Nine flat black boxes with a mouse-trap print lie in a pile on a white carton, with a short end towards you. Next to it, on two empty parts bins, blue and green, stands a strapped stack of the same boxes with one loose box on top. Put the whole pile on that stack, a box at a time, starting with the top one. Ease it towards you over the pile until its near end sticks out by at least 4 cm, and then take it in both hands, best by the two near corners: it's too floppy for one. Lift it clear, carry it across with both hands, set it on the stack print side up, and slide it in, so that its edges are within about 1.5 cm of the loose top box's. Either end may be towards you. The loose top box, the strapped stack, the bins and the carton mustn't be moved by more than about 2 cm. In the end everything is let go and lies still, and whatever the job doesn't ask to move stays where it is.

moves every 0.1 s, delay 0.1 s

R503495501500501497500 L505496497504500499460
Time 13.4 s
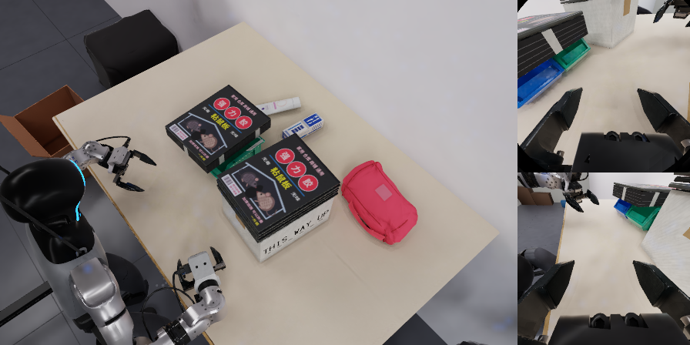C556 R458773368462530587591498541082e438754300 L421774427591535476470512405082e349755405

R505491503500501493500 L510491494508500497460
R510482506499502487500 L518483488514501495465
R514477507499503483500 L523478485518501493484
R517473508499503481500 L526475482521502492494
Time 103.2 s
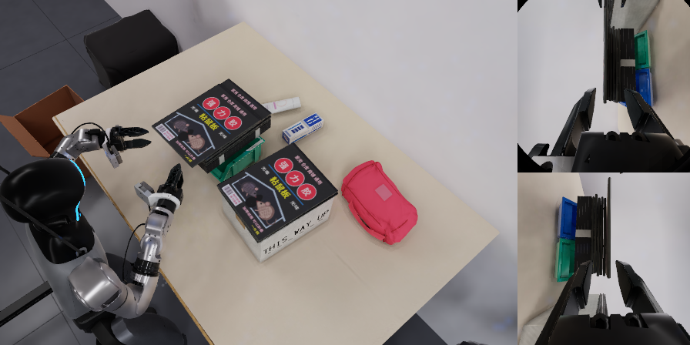C556 R446751420518504598502400503022e425769335 L423749444600502508499600498031e355757407

R495493502502499499495 L496497505501498499486
R495493502 L496497505
R495493502 L496498505
R495493502 L496498506
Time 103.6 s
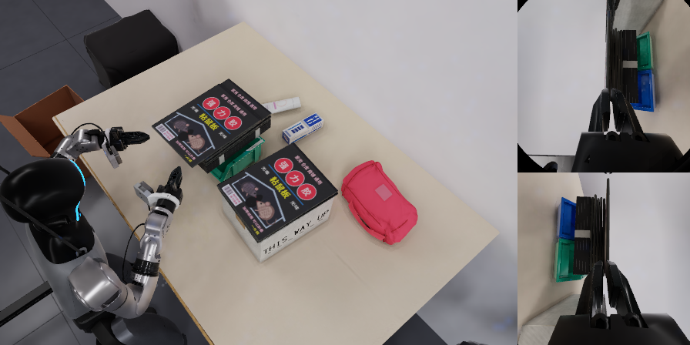C556 R446750420518503598502400503004e425769336 L423749443600500508500600498004e355758407

R495493502 L496498506
R502494508 L502498511500494501500
R510496513 L509498517500490501500
R516500517 L514499521500487501500
R518503515 L514501521501488501500
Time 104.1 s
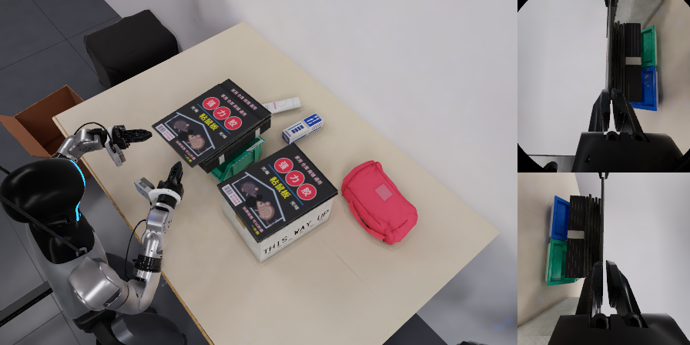C556 R448748423517501598499400501004e427768338 L426748446599499513501600498004e357759407

R516503514 L511501519501489501500
R514503511 L509501517501490502500
R510502508 L505501512500492501500
R508502506 L504501511500494502500
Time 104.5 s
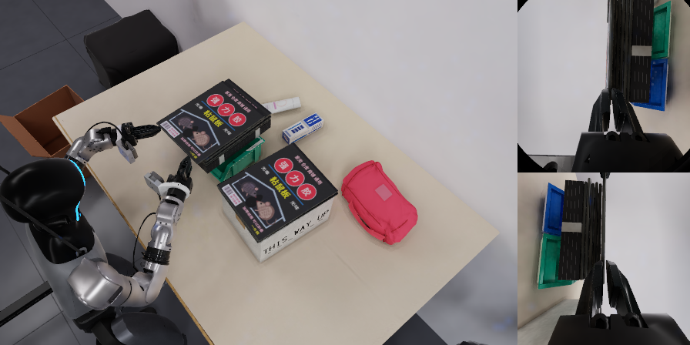C556 R453749427517501598499400502004e431766342 L431748451597499524501600498004e361761407

R507501506 L503500510500495501500
R507500506 L504499510501495501500
R507500506 L503500510501494501500
R508500506 L504500510501494501500
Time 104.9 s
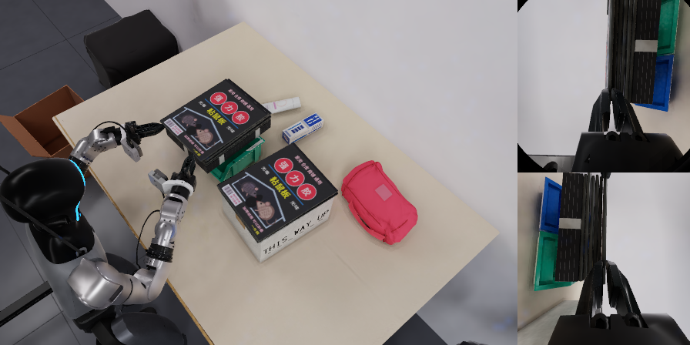C556 R454749429517502598499400502004e432765343 L432748453596500527501600498004e363762407

R507500506 L503500509500495501500
R505500504 L501500507500496501500
R503500502 L499500505
L498499504
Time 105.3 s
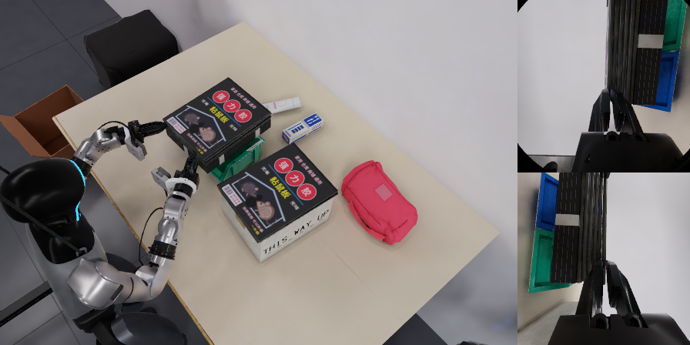C556 R456749431517501598499400502004e434764345 L434749454595500532500600498004e365763407

L498499504
L498499504
L498499504
L498499504
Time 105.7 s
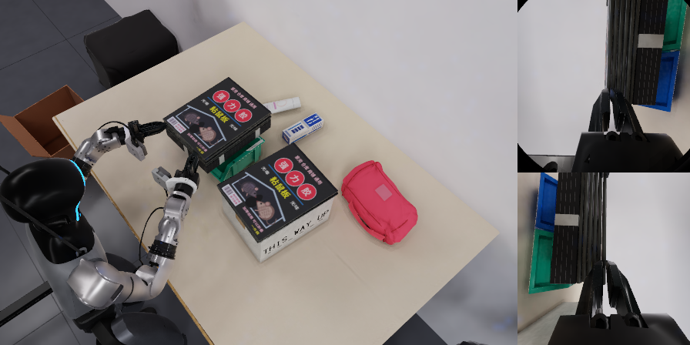C556 R456749431517501598500400501004e434764345 L434749454595501532500600498004e366763407

L498499504
L498499504
L498499504
L498499503
L498500503
L498500502
L499500502
L499500502
L499500502
L499500502
L499500502
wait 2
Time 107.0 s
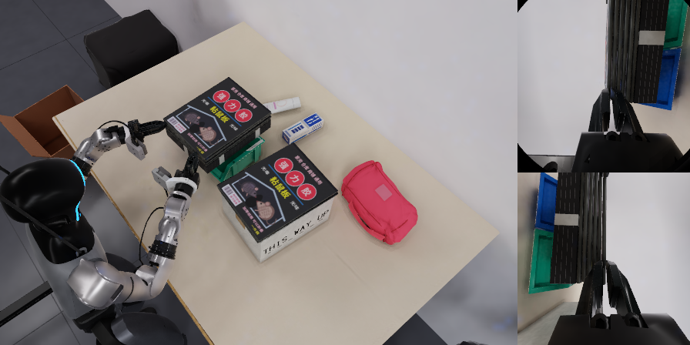C556 R456749431517502598500400502004e434764345 L434749455594501533500600498004e366763407

hold
R493499492 L493498492
R486498484 L486497484
R490497474498501502540 L492495471500503499529
R498496469497502503540 L503494462500506498529
R504497472496503503540 L508495465500506499517
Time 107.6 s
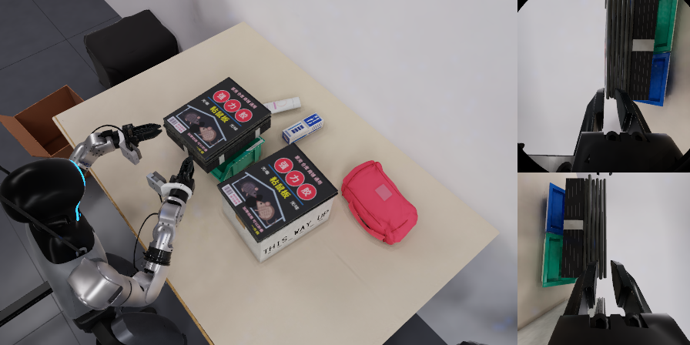C556 R454749425518504598503400504028e431767341 L431748450595501533499600499023e363764403

R508498472496503504540 L513498463500507500500
R511500471496503505532 L516499462500507500500
R514502467495503506516 L518501458500507501500
R509500477497502505500 L513501470500505501500
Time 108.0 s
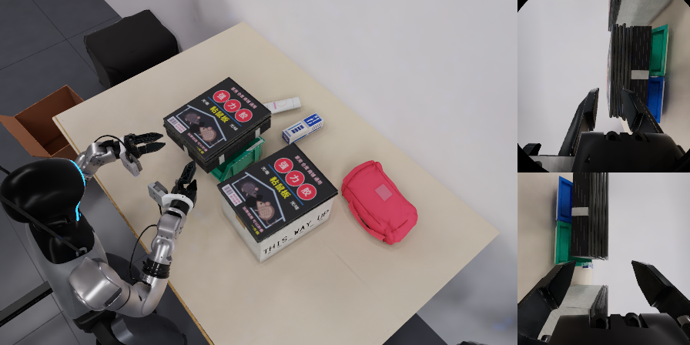C556 R457750415522511597509401509080e430768335 L435746438597499526501600499032e364767398

R511499477497502505500 L515501470500506501500
R514502475495503506500 L519502467499506501500
R519503470494503506500 L524501460499508501500
R513501478496502505500 L518500470500506500500
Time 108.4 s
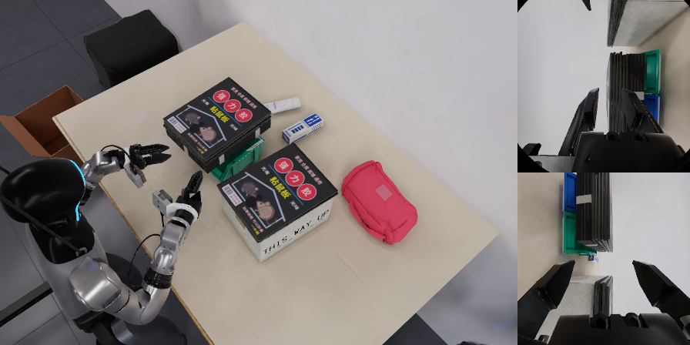C556 R462750407523517596516402514081e432768330 L441746428598500520500600499032e367768394

R515501478496502505500 L519500470500506500500
R517502476495503506500 L522500467500507500500
R522503471494504507500 L527499461500508500500
R516502479496503505500 L519500470500506501500
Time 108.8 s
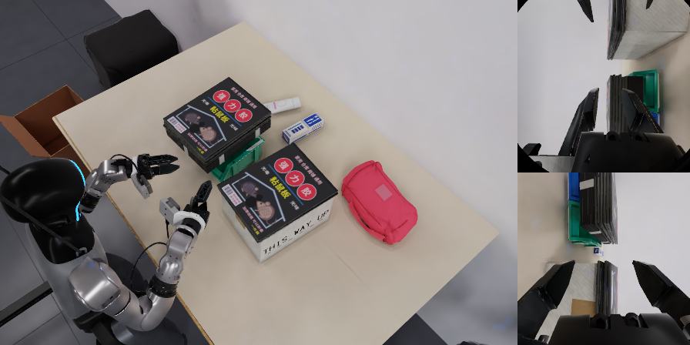C556 R467750399525524594522404519081e435767326 L447746419599500515500600499032e372770390

R517503478496503505500 L519499470500506501500
R519504476495503506500 L522499467500507500500
R516504481496503505500e508494486 L518498472499507499500e508500498
R517504480495503505500 L519500471499507500500
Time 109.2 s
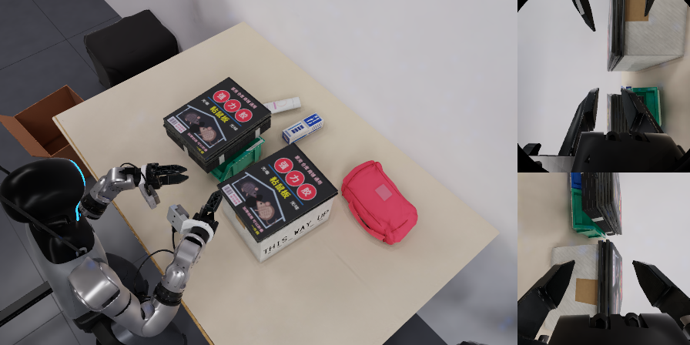C556 R472750393526529592528407522081e437765323 L453746411600500510500600500032e376771387

R513504485496502504500 L514500478499505500500
R510503489497502502500e503497494 L511499482498504499500e505500497
R515503490498502503500 L516500483499504500500
R513502492498502502500e505496497 L514499485499504500500e508499503
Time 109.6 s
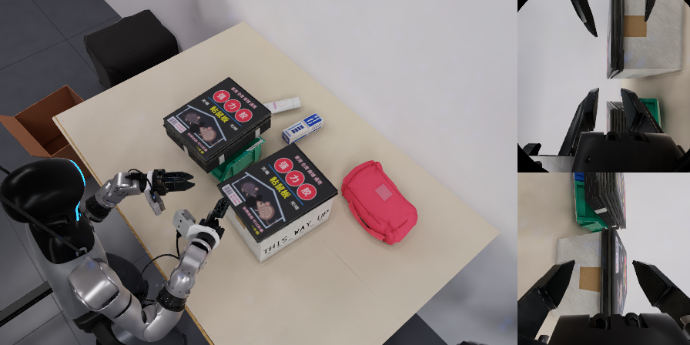C556 R477751388526534590534409525081e440763319 L458746405600501505499600500032e379770387

R518504489497502503500 L519499482499505500500
R519504489496503503500 L519500481499505500500
R521504488496503503500 L521499480499505499500
R518503489497502503500 L517500482499505500500
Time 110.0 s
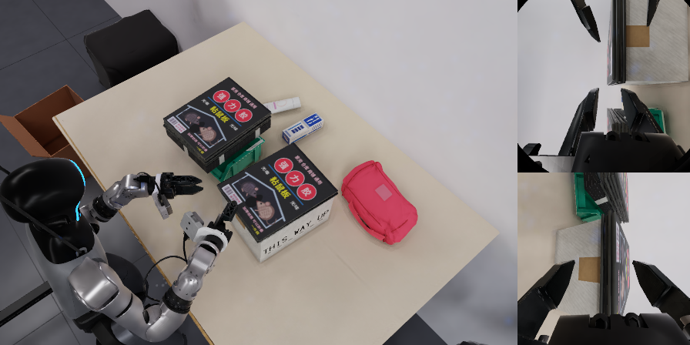C556 R482752386526538589537411527081e442762319 L464746402600501502499600500032e383770389

R516504491497502502500 L515500485499504500500
R511502493e505496497 L510499488499503500500e507499501
R510502495 L509499489499503499500
R510501495499501500500 L508498490500503499500
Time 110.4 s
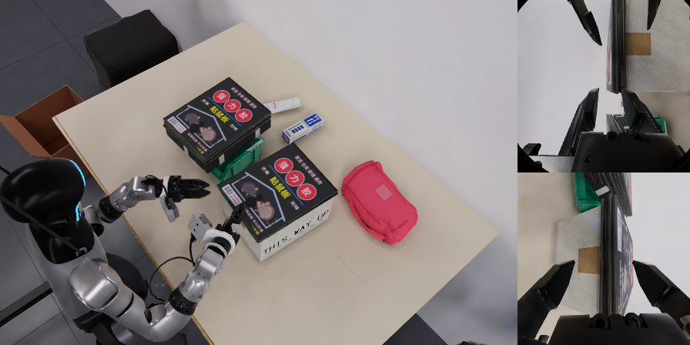C556 R486753384526540588540413528081e444760319 L468746399600501500499600499032e386769389

R511501495498502500500 L510498489499503499500
R512500494 L510498489499503499500
R512501494499502500500 L510498489499503499500
R509501495e504496498 L506498490500503500500e504499502
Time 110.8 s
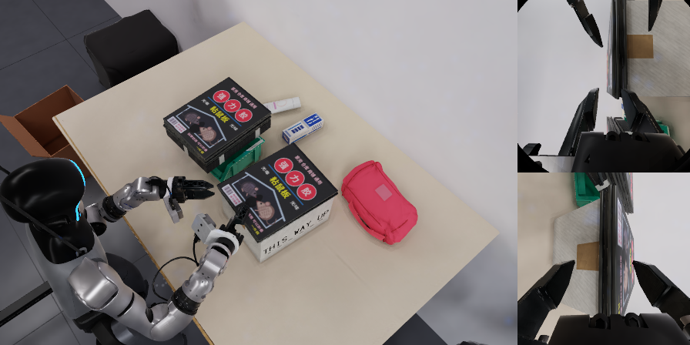C556 R488753384526542587541414529081e446759319 L471746399600501498499600500032e388769390

R508499495499501500500 L506498490499503499500
R507498496 L504498490499503499500
R505499496 L503497490499503499500
R503500496 L502496490499503499500
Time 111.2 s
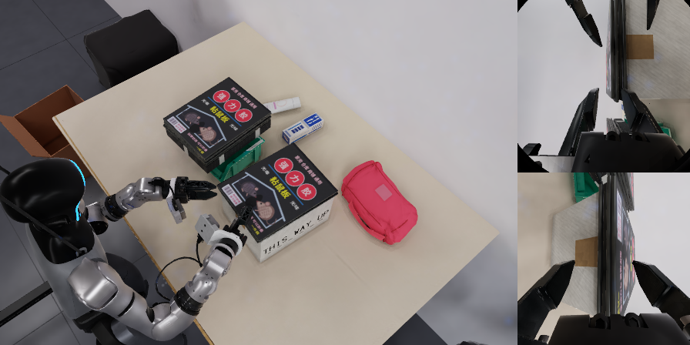C556 R490753383526543587542414530081e447758319 L473747398600502498498600500032e389768391

R503499496 L502496491499503499500
R503500496 L501497491
R503499496 L501497491
R503499496 L501497491
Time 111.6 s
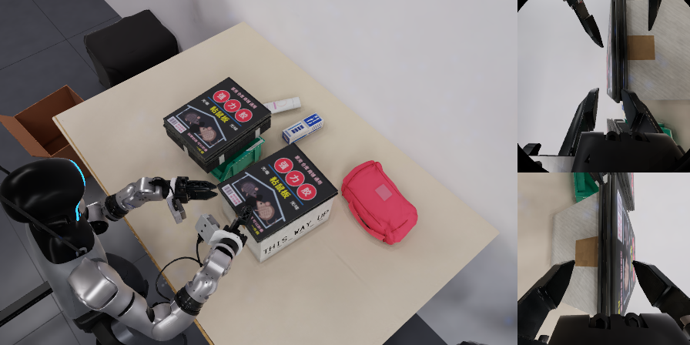C556 R490754383525543587542414530081e447758319 L473746398600501498499600501032e389768391

R503499496 L501498491
R503499496 L501497491
R503499496 L501497491
R503499496 L501497491
R503500497 L501497491
R502500498 L501497491
L501497491
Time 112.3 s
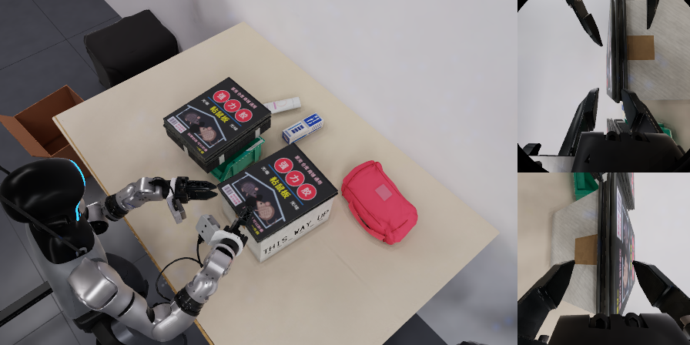C556 R490753383526543586542414530081e447758318 L473746398600501498499600500032e389768391

R501501499 L501498493
R501501499 L500498496
R501501499 L500498498
R501501499 L500498498
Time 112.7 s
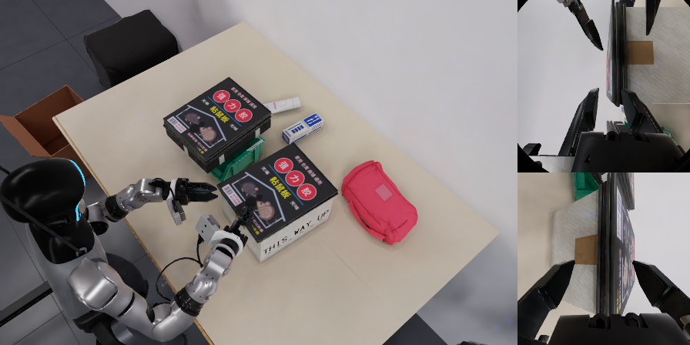C556 R490753383526543586541414530081e447758318 L473746397600501496499600500032e390768391

L500498498
R501501499 L500498498
L500498498
L500498499
L500498499
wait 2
R501505500 L502499500
R502510500 L503498501
R503514501 L505499502
R502516502 L506501502500501500500
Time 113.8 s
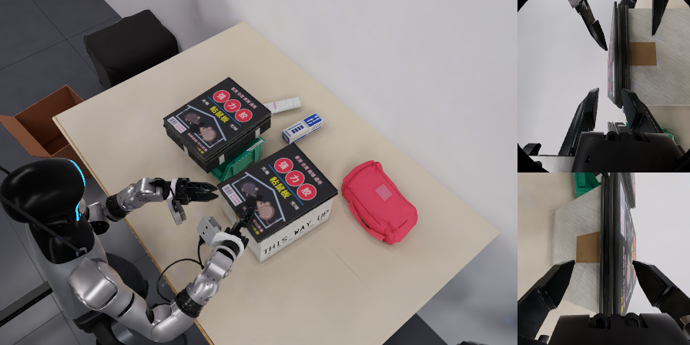C556 R491755382527543586542414529081e446758318 L474745396600500495500600500032e390768391

R493511498 L504502503
R485506493 L502502503
R475504486 L500502503
R469504482 L500502502
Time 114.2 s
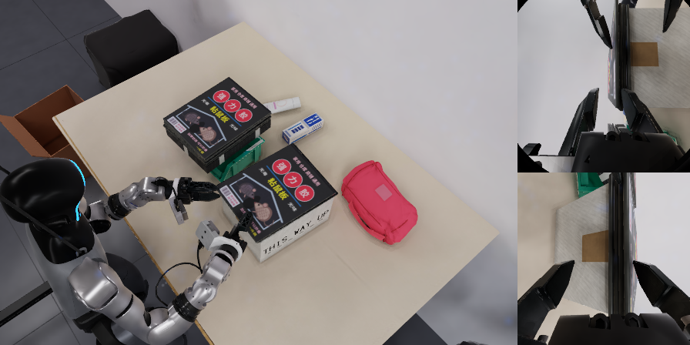C556 R489757381528541587540413528082e443760316 L475745396600500494500600500032e391768392

R470503482 L500502502
R473503485 L500501502
R485492490501499500500 L500501502
R496480493503499497500 L500501502
